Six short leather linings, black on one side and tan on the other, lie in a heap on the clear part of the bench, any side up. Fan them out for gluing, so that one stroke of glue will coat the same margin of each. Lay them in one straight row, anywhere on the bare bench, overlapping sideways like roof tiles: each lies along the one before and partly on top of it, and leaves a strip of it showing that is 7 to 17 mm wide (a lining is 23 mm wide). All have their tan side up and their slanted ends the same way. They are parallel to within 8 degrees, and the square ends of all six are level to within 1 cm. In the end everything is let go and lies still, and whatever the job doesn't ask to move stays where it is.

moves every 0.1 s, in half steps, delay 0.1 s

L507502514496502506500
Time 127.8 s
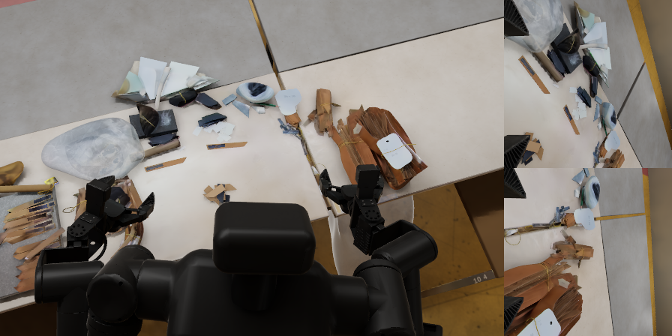C570 R566772350496559581600501504108e586756226 L430770338533557576592500460109e422736209

L516504528489504510500
L548508553480512522500e382568647
L570516569472516529500e375590743
L591526560475526532500e356528764
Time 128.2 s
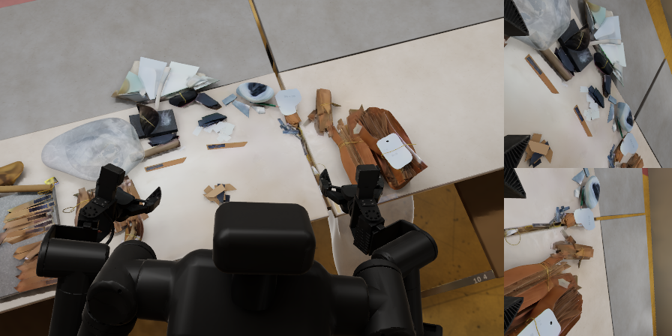C570 R566772350496559581600501504108e586756226 L435774343529569566591502458108e409742224

L559512541483518525500e387478704
L565538524469516532500e368404730
L583558514457522540500e381362778
L594578503445524549500e437376812
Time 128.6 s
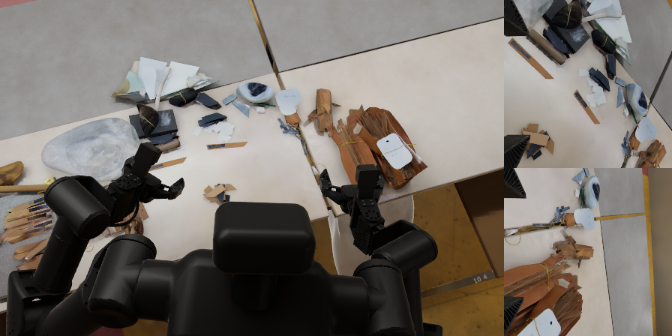C570 R566772350496559581600501504108e586756226 L450777350530577557585506447108e393745257

L574606483434524559500e505402807
L557626474429524569500e563424791
L545640470427528576500e603434771
L542646468428534578500e639438754
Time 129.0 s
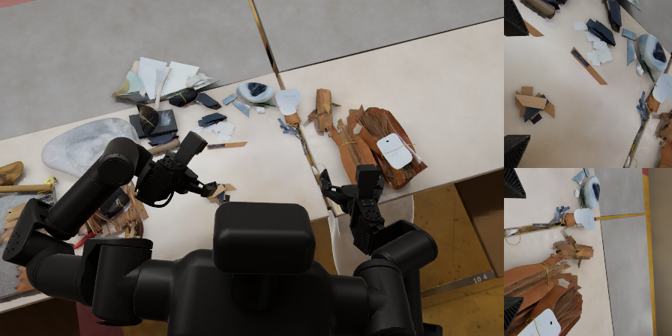C570 R566772350496559581600501504108e586756226 L471787349530589535576500435108e392739290

L522630478438532572500e635440713
L501608491452530563500e622440669
L481568507474522547500e584450613
L479528518492510526500e540468554
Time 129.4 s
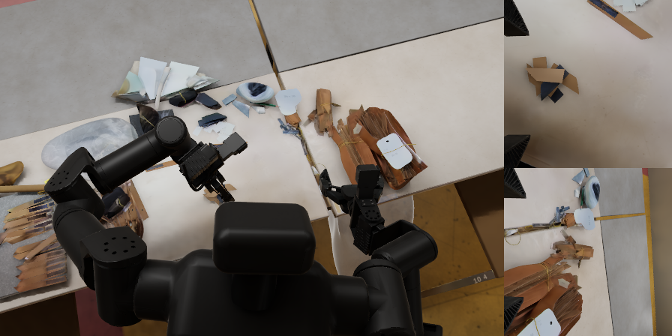C570 R566772350496559581600501504108e586756226 L478805343508600502565497424108e407734315

L489504510499502509500
hold
hold
hold
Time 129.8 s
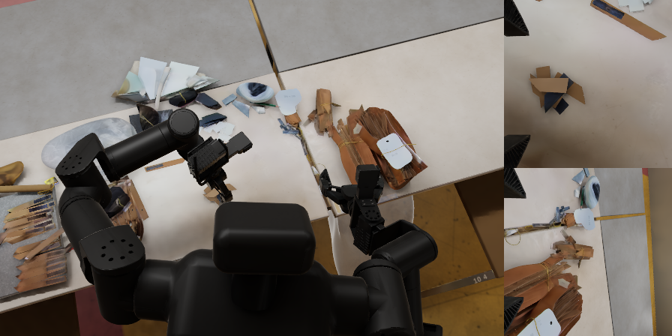C570 R566772350496559581600501504108e586756226 L476807345500600500563500422108e412730321

hold
L503504501499500498460
L503508503497502497460
L505516502494502496460
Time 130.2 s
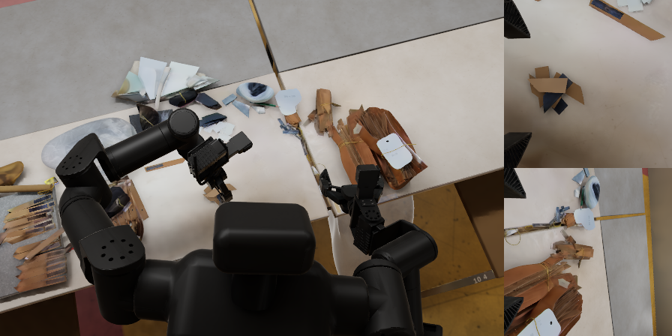C570 R566772350496559581600501504108e586756226 L476807345500600500563499422097e412731322

L505520502494502494460e505492509
L505524502491504493460e503490509
L499522509494504496469
L502526506494502496481
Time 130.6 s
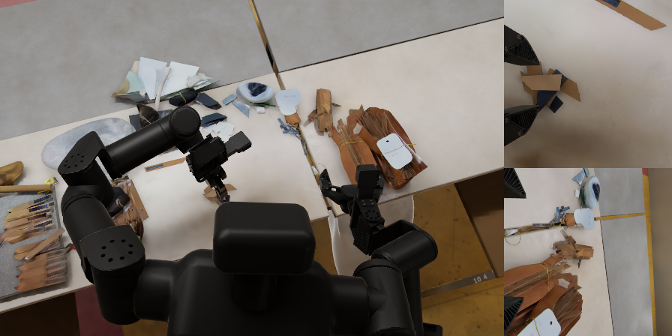C570 R566772350496559581600501504108e586756226 L477811346505600495561493421045e413731322

L504530501494502496493
L504528499e503498503
L503524497e498490507
L496520501
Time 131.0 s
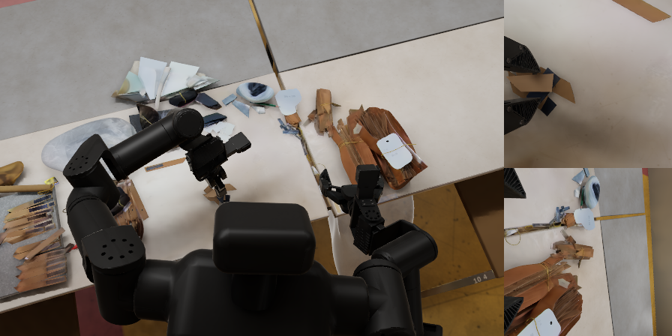C570 R566772350496559581600501504108e586756226 L478817346507599491560489420033e415733322

L496518499
L499512498
L503508497e494476513
Le494474515
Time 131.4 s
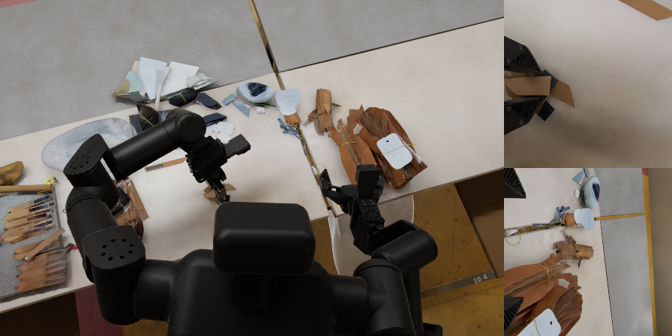C570 R566772350496559581600501504108e586756226 L478820346507599491560489420033e415732322

L492498503
L496500499
hold
hold
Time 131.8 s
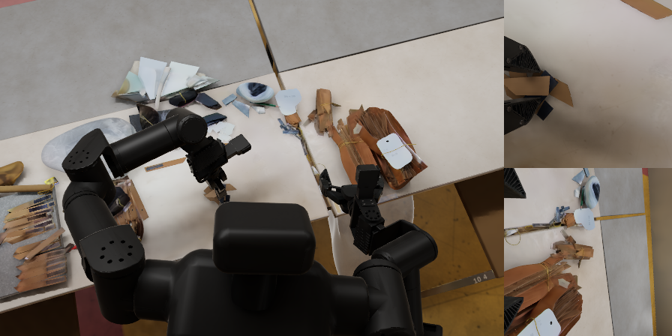C570 R566772350496559581600501504108e586756226 L478820346507599492559490420033e415729324

hold
hold
hold
hold
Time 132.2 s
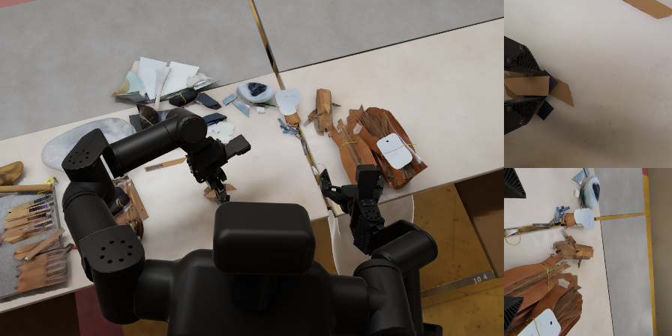C570 R566772350496559581600501504108e586756226 L478820346507599492559489420033e414729324

L500502500
hold
Le498486507
Le498486507
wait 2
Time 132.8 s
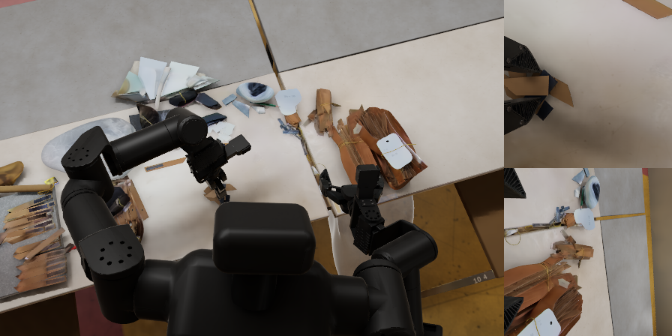C570 R566772350496559581600501504108e586756226 L478820346507599492559489420033e414728325

hold
hold
L500502500
L498504501
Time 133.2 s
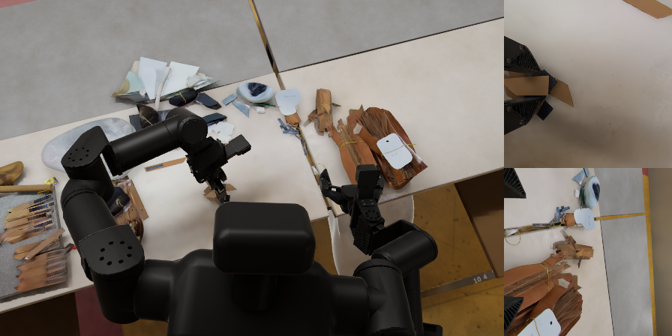C570 R566772350496559581600501504108e586756226 L478820346507599492559489420033e414728325

hold
Le498486507
Le498486507
hold
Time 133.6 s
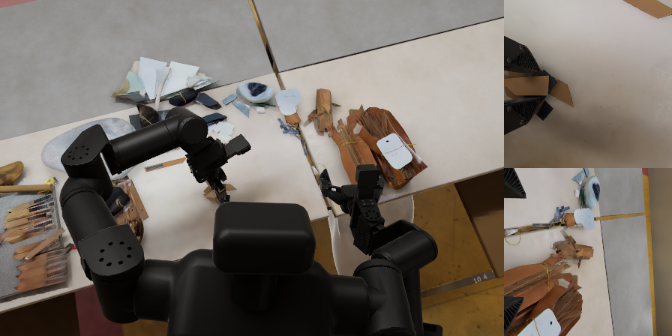C570 R566772350496559581600501504108e586756226 L478821346507599491559489420033e414727325

hold
hold
L500498500
L500496500
L500496500500500500481
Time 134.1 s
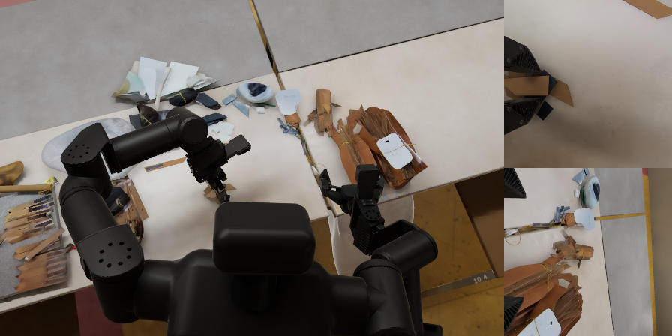C570 R566772350496559581600501504108e586756226 L478820346507599492559489420033e414725326

L500498500500500500481e498476511
L499498503500500500485e498476511
L495500504501500502492
L497500503500500500492
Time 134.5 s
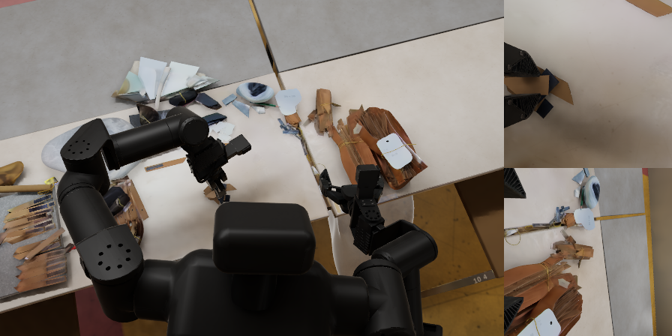C570 R566772350496559581600501504108e586756226 L478820346507599491559489420022e414723327

L500500500500500500492
hold
hold
hold
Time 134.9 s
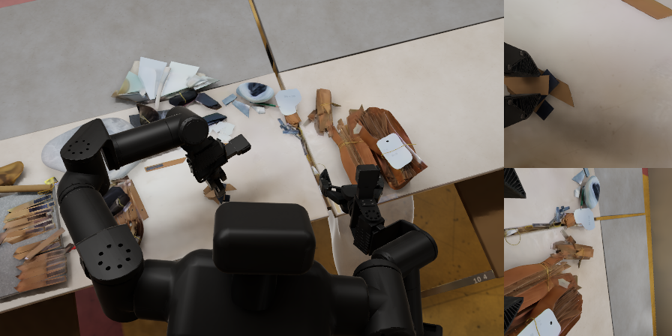C570 R566772350496559581600501504108e586756226 L478820346506599491560489420022e414723327

hold
hold
hold
L500494500
L500490500
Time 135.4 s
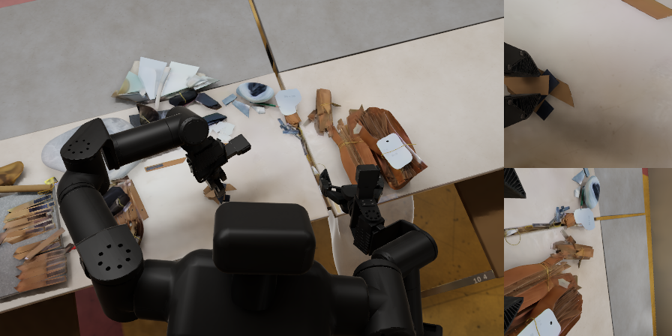C570 R566772350496559581600501504108e586756226 L478820346506599491559489420022e414723327

L504478501500502500490
L509466501502506499490
L517466500505534496490e512464521
L525472500507560495490e522458528
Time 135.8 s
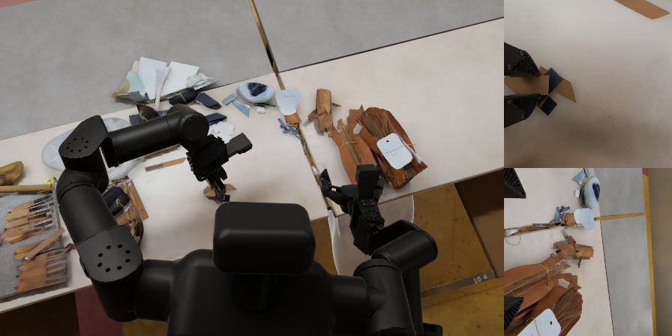C570 R566772350496559581600501504108e586756226 L479816346506599491555489417022e414720329

L532474500508574497490
L537480496508578497490
L537484491508578497490
L535488490508578499490
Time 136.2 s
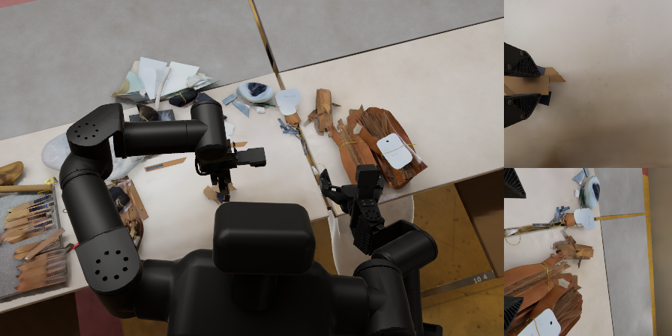C570 R566772350496559581600501504108e586756226 L485812346506600493507493401022e419711334

L532494493508578499490
L530498494508578499490
L526500495507578502490
L528500495508576504490
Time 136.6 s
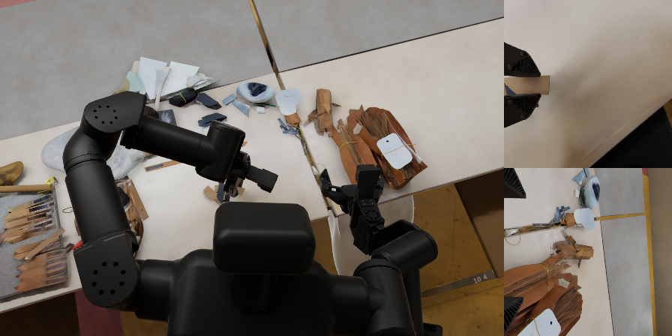C570 R566772350496559581600501504108e586756226 L493811344505600496453499412022e426698339

L528502496508576504490e539466510
L528504495505576502490e534478507
L528510495505576502490
L529510498505574502490
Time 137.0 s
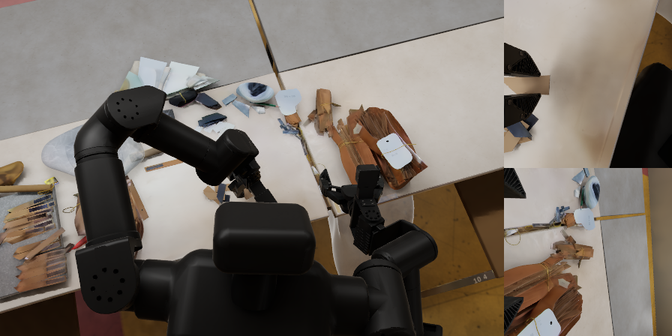C570 R566772350496559581600501504108e586756226 L500812343503600499413502450022e435691341

L529512498505572502490
L528512503506570504490e528514503
L518512502504552505490e509528501
L514514497500532500490
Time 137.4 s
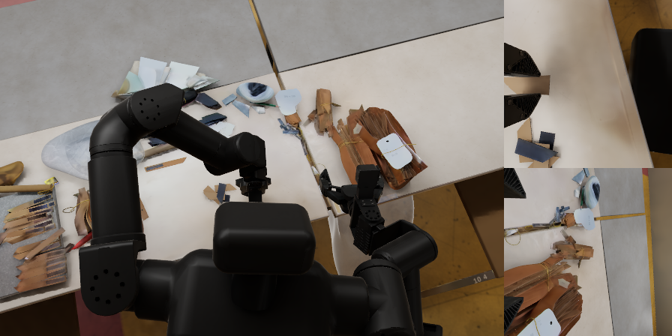C570 R566772350496559581600501504108e586756226 L505814343500600502400500499022e443690341

L508506497499514498490
L504502499
hold
hold
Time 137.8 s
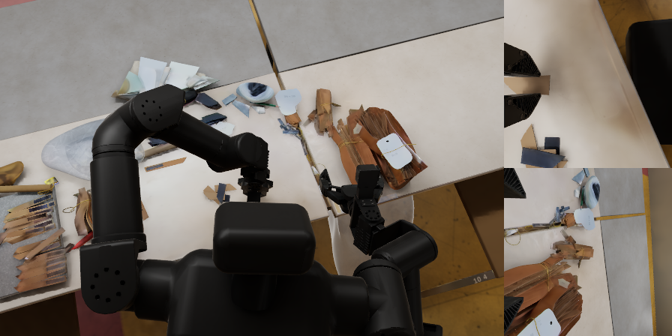C570 R566772350496559581600501504108e586756226 L506815343500600502400500509022e443692341

L504512499
L504524499
L501530497e491544499
L499528498e484548497
L502520495
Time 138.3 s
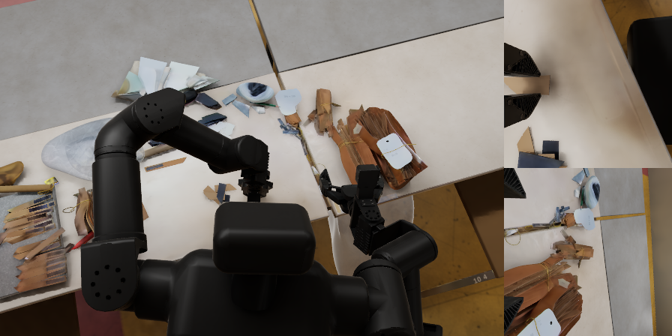C570 R566772350496559581600501504108e586756226 L506819343500600503400500509022e443696341

L505512496
L504506499
L504502499e493516498
Le493514498
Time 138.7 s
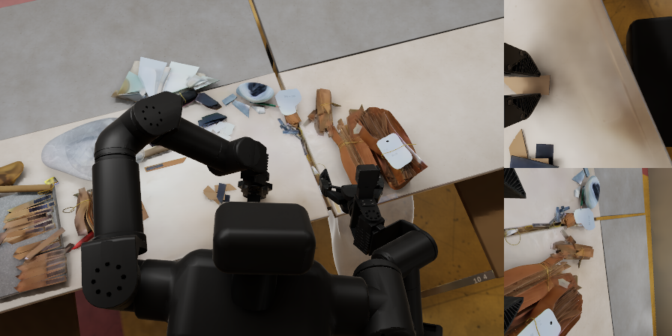C570 R566772350496559581600501504108e586756226 L506822343500600502400500509022e442700341

L503500497
L503500497
hold
hold
L501500497498500501514
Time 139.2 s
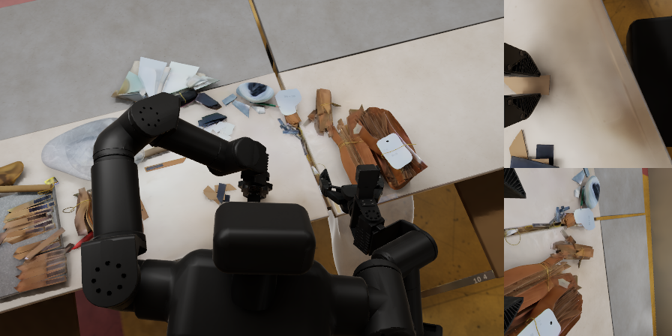C570 R566772350496559581600501504108e586756226 L506822343500600502400500509022e441701341

L502500499498500501507
L501492502500500500505
L500484500e480508498
L493470505e469504496
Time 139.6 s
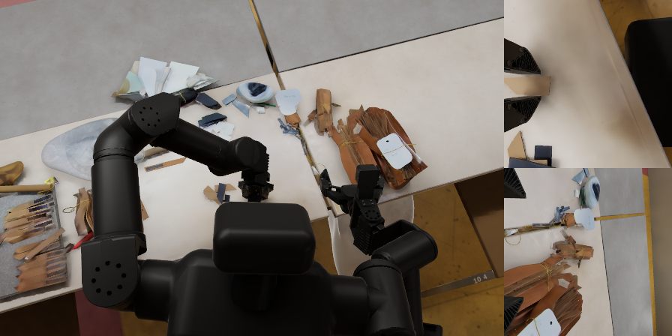C570 R566772350496559581600501504108e586756226 L507821342500600502400500509029e440701341

L491464503
L457460517498504501508
L422456531498506501508
L399470544501506502514e413470481
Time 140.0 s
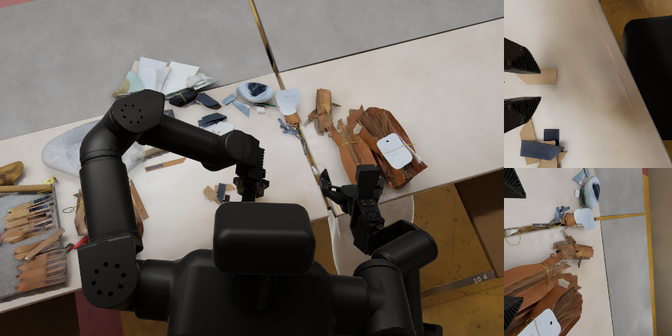C570 R566772350496559581600501504108e586756226 L501814344500600500401500511032e432699340

L394484541500506500510e417482476
L421502529498504501510
L447508525501502502506
L476506510
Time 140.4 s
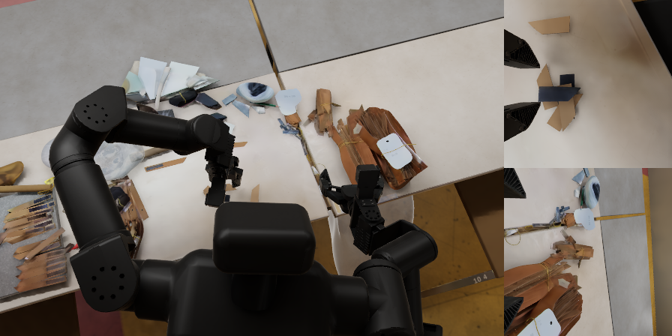C570 R566772350496559581600501504108e586756226 L484812350500600500401500515045e419694337

L489502504
L497498503
L497498503
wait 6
L499514498500500500485
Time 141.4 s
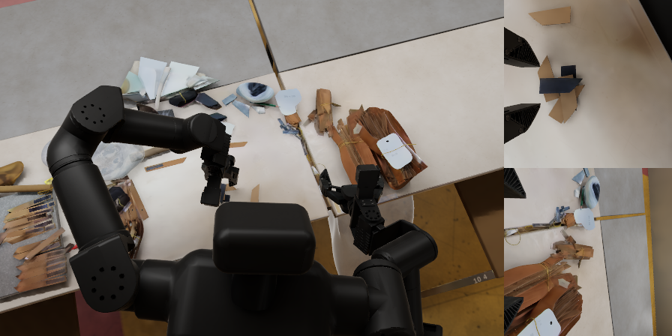C570 R566772350496559581600501504108e586756226 L482813351500600500401500516047e418694336

L498530494500502500485
L499536490498504501488
L498534488498504501495
L500528494
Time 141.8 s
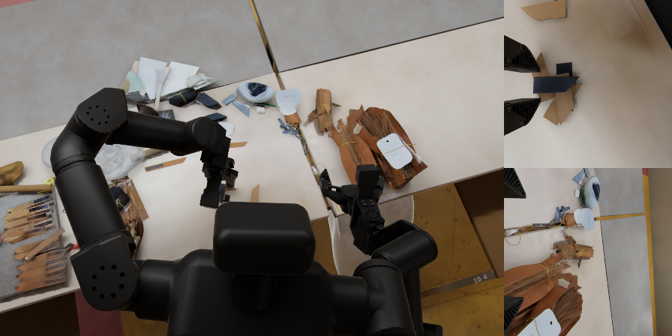C570 R566772350496559581600501504108e586756226 L481817351500600500401500517033e419697337

L500524494
L501516497
L501510497
L501506497
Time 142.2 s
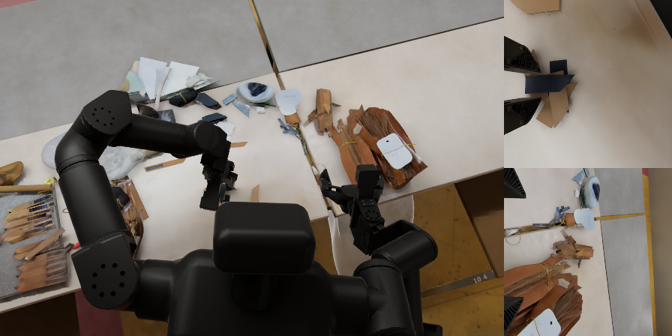C570 R566772350496559581600501504108e586756226 L481821350500600500402500518033e421699337

L501504497
L501502497
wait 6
L502498499
L502498499500500500481
L502498499500500500481
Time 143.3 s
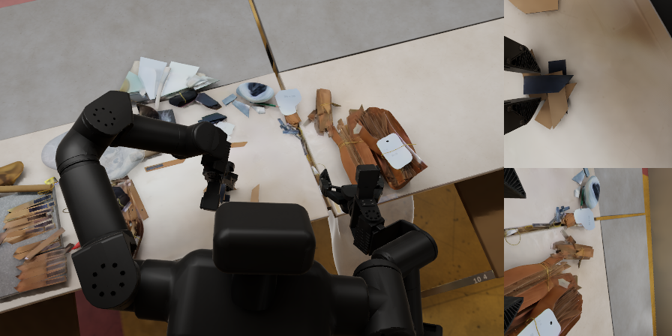C570 R566772350496559581600501504108e586756226 L481822350500600500402500518031e421699337

L500500500500500500485
L500500500500500500492
L500500500500500500492
L500500500500500500492
L500496500
L500490500
Re525488498 L500472500
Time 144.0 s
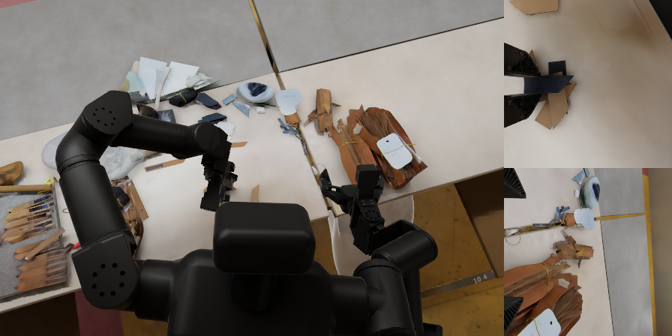C570 R566772350496559581600501504108e586756226 L481821349500600500402500518022e420699337

Re531484498 L501456504
R502504499 L508448506497478480490
R499502498 L512446504495456461490
R487500500496490501495 L508446506489444455490
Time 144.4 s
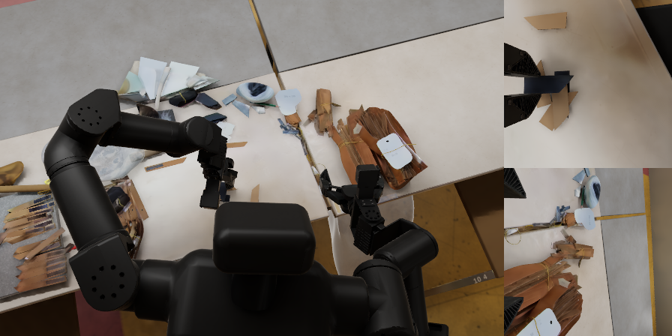C570 R567772350496559581600500504108e590754227 L483813349509600498401509508022e414696334

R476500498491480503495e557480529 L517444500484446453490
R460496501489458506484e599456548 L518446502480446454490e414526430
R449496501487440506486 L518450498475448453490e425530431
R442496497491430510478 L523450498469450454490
